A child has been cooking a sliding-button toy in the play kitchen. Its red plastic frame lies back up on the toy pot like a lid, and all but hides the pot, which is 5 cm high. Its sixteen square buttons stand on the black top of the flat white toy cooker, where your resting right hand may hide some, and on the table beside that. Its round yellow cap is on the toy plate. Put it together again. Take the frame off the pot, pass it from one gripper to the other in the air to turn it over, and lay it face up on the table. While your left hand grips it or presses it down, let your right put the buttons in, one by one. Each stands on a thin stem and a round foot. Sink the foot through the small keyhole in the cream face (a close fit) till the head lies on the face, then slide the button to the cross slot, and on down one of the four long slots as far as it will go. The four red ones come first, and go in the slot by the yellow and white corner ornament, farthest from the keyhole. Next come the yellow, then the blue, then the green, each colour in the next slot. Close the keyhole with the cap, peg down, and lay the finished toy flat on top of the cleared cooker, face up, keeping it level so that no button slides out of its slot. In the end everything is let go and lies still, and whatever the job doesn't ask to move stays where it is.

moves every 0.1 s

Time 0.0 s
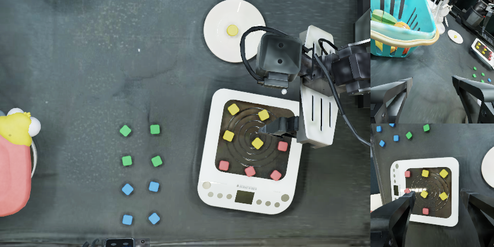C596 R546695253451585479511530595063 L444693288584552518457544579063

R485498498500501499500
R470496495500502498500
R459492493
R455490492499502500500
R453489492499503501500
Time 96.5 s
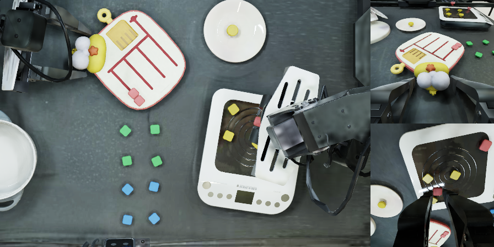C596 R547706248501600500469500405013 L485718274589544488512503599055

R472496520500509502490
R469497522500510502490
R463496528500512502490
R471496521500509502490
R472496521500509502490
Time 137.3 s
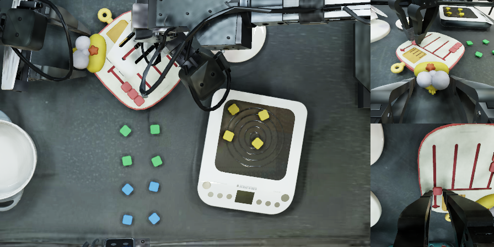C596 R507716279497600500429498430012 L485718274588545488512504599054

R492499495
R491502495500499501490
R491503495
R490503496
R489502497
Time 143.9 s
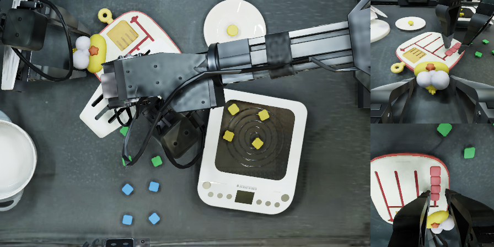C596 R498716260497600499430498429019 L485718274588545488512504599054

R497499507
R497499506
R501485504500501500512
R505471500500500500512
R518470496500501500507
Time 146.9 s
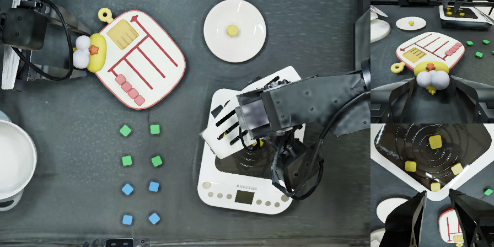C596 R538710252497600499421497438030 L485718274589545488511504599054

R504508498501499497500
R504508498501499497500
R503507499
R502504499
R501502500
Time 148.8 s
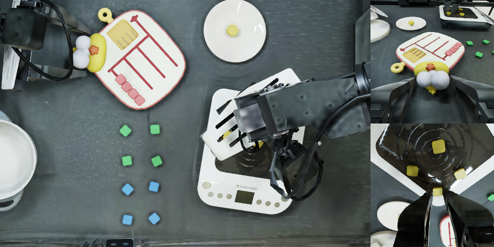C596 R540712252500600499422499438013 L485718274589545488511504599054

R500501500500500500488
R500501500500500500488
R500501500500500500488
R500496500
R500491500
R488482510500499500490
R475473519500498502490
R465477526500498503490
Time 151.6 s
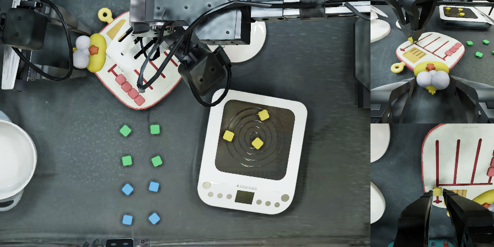C596 R507715281499600500429499430013 L485718274589545488511504599054

R490497508
R491495507
R493494505
R493493505
R494493505
R494492504
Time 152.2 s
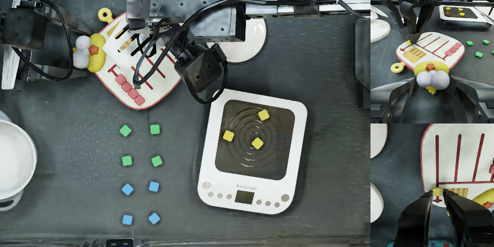C596 R506715282499600500429499430013 L485718274589545488511504599054

R494493504
R495494503
R496495502
R498496501
R499497500
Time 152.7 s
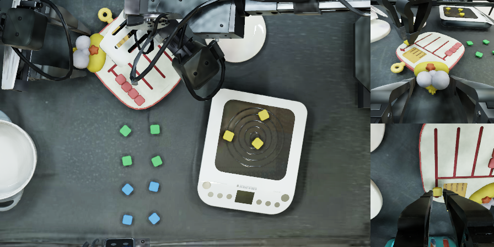C596 R505714283498600500429498430013 L485718274589545488511504599054

R499497500
R499497500
R500498500
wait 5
R499501502
R497502505
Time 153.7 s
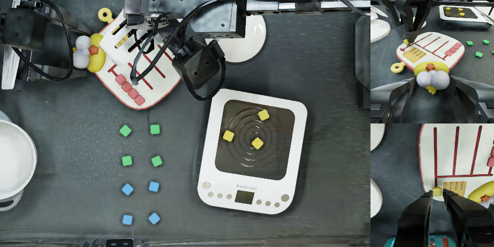C596 R504714283497600500429498430013 L485718274589545488511504599054

R497502505
R496504506
R496506506
R497507505
R499508504
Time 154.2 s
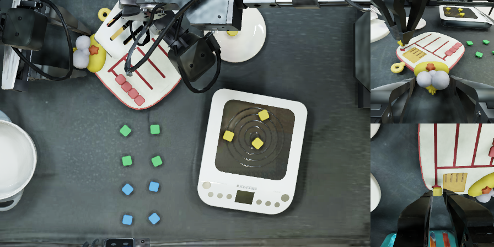C596 R502713285495600500429497430013 L485718274589545488511504599054

R501507502
R500507500
R501507500
R501507500
R501506500
R501505500
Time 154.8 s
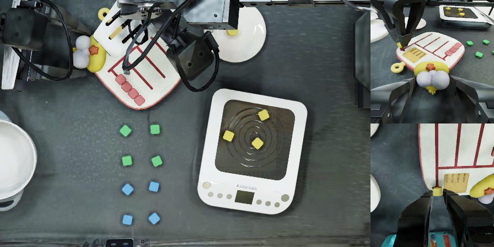C596 R502714286496600500429497430013 L485718274589545488511504599054

R501503500
hold
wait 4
R500502500
R499503500
R498503500
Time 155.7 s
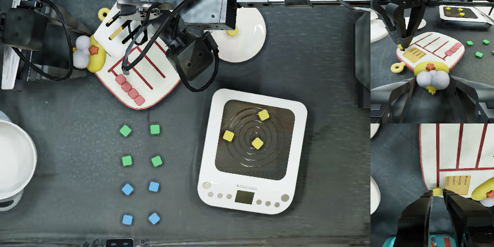C596 R502715286497600500429498430013 L485718274589545488511504599054

R497503500
R499505500
R499505500
R499503500
R500503500
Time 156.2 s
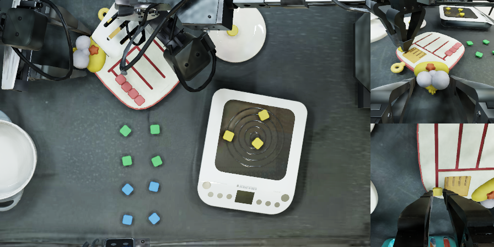C596 R502717286497600500429498430013 L485718274589545488511504599054

hold
R500502500
R501502500
R501502499
hold
R501502500
R501501500
R502501500
R501501500
R502502500
R502501500
hold
R501501500
R501501500
R501501497
R500500494500499500490
R500500491
R501499491500498500490
R503498491
R505497490
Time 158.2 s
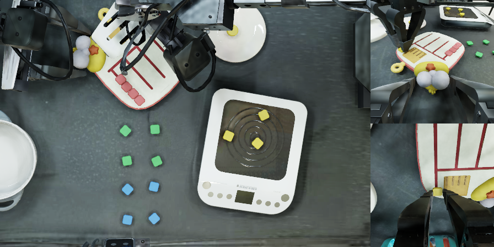C596 R502717285496600500429497430013 L485718274588545488511504599054

R506495489
R507496489
R506496489500500500490
R505497490
R506498491
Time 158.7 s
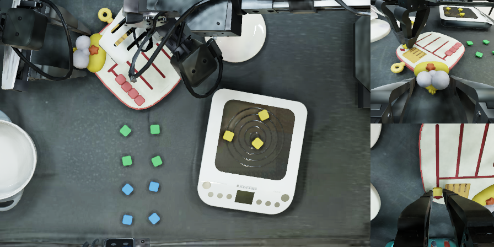C596 R504717283497600500428498430013 L485718274588545488511504599054

R506498492
R506499491
R508499490
R507499491
R505499493
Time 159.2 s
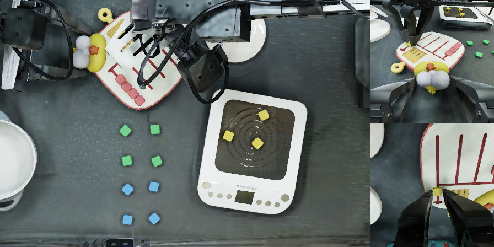C596 R506717282496600500429497430013 L485718274588545488511504599054

R503499495
R503499496
R503499496
R503499496
R503499496
R502499496
R503499497
R503498495
R504497494
R505497493
R505497492
R504497494
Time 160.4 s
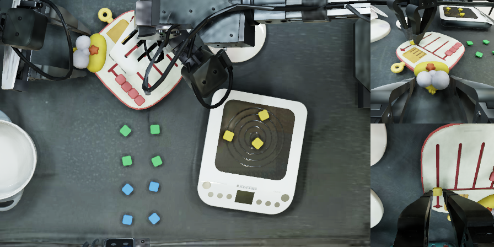C596 R508717280497600500429498430013 L485718274588545488511504599054

R502497496
R500497497
R500497497
R500497498
R500498498
R501498498
R500498499
R500498499
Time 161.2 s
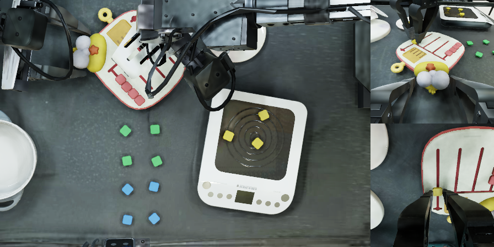C596 R508717279497600500429498430013 L485718274588545488511504599054

R499498500
R498498501
R499498500
R498498500
R499498500
R498498500
R498498501
R499499501
R498499501
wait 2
R497500503
R495501504
R494503506500501500490
R493504508
R495504508
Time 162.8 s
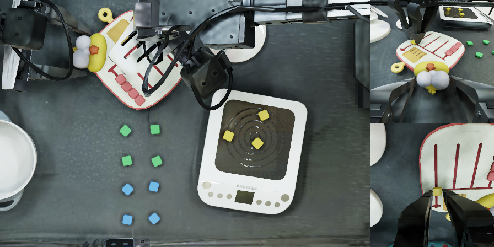C596 R507716280497600500429498430013 L485718275589545488511504599054

R497505506
R499505504
R500502502
R501501499
R501500499
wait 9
R503500497500499500490
R503498495500498501490
R505497493
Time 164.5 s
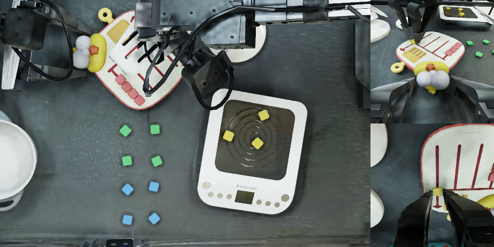C596 R508716279497600500429498430013 L485718274589545488512504599054

R503497494
R502498496
R501498498
R500500500
R498501502
R497502503500501500490
R498502502
R498502502
R498502502
R498502502
R498502502
R498502502
R498502502
R498501502
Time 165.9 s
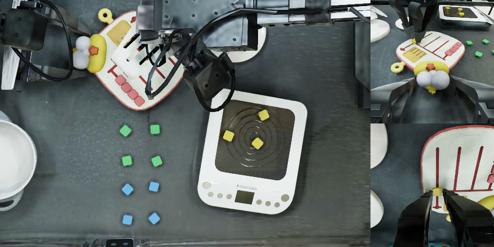C596 R508716279497600500429498429013 L485718274588545488512504599054

R499501502
hold
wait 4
R498501497
R497502495500499499490
R495502493
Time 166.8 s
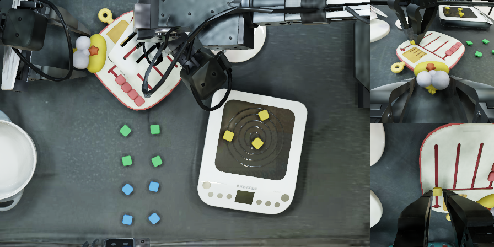C596 R507717279497600500429498430013 L485718274588545488512504599054

R497502492
R496502491
R495501491
R500500500500500500490
hold
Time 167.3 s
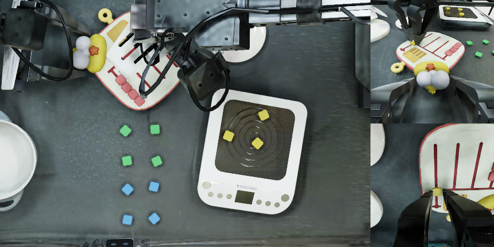C596 R507717279499600501428499430013 L485718274588545488512504599054

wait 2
R501500499
R504500499
R504500499
R503499498
R504500499
R504501498
R504500499
R504500498
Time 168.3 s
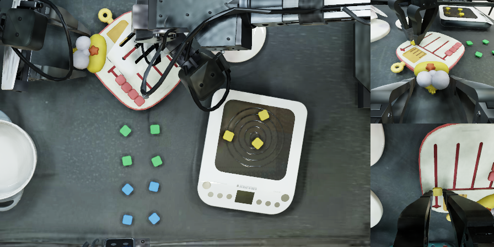C596 R507717279497600501428499430013 L485718274588545488512504599054

R504500498
R502500499
R502500499
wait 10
R499498497
R499496495500498501490
R499496495
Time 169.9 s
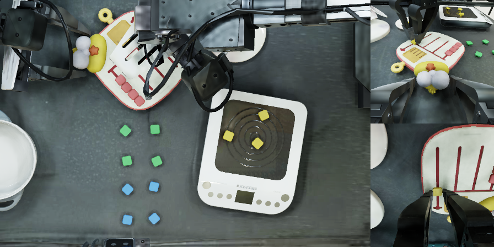C596 R508717279498600501429499430013 L485718274588545488512504599054

R496498496
R493500496
R492500497
R490499496
R488499495
R486499493
